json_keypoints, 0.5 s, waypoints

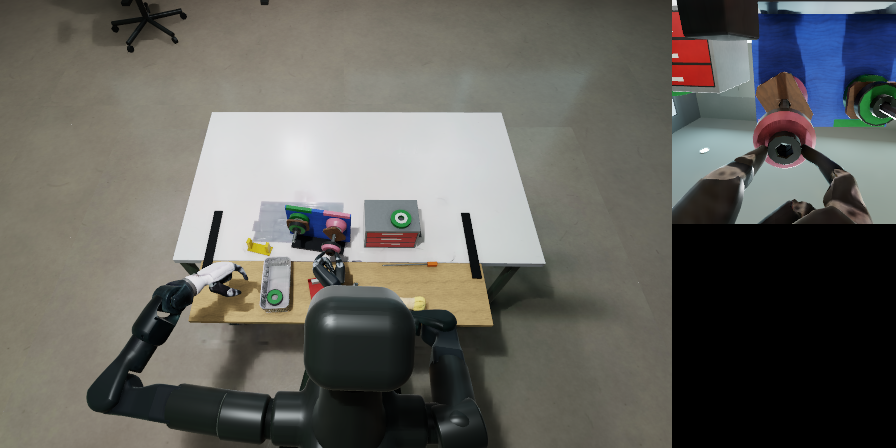R 501 74 141, 99 -13 1, 13 99 0, 29, tips 8 90 174, 9 139 188, -5 90 119, -23 94 124, -42 95 121. L 368 326 175, -14 -48 -87, 97 -24 -2, 38, tips -14 107 165, -14 169 173, 1 110 113, 22 112 112, 38 116 113. Camera -89 12 1257, 53 4 -85, 4 -100 -1
{"right": {"points": [382.3, 89.1, 139.9, 498.1, 49.5, 141.3, 504.4, 97.7, 141.3], "thumb": [7.8, 90.3, 174.0], "index": [8.8, 138.8, 188.1], "middle": [-4.5, 90.0, 119.5], "ring": [-23.4, 94.1, 124.4], "little": [-42.0, 95.4, 121.2]}, "left": {"points": [384.8, 383.2, 279.2, 396.0, 318.8, 174.4, 339.7, 333.0, 175.8], "thumb": [-13.9, 106.7, 165.1], "index": [-13.8, 168.6, 173.0], "middle": [1.0, 109.8, 112.6], "ring": [21.6, 111.8, 112.4], "little": [37.8, 115.5, 112.8]}}

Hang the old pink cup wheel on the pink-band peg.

{"right": {"points": [388.3, 90.0, 129.0, 505.8, 63.5, 128.7, 508.6, 83.3, 128.6], "thumb": [7.9, 90.1, 174.0], "little": [-41.9, 95.4, 121.0]}, "left": {"points": [384.8, 383.0, 279.2, 398.1, 318.1, 174.5, 337.6, 333.4, 175.9], "thumb": [-13.9, 107.3, 165.0], "index": [-13.8, 167.8, 173.0], "little": [37.8, 115.5, 112.7]}}
